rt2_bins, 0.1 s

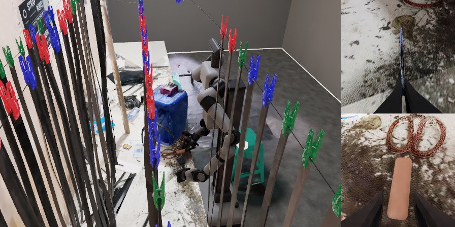R 160 22 17, 68 39 -62, 42 -90 -10, 36. L 232 249 12, 39 -71 -59, -90 -43 -7, 4. Camera 381 1594 1405, -6 -82 -56, -100 8 0

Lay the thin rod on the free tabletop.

0 129 128 127 128 128 127 152 128 128 127 128 128 128 255
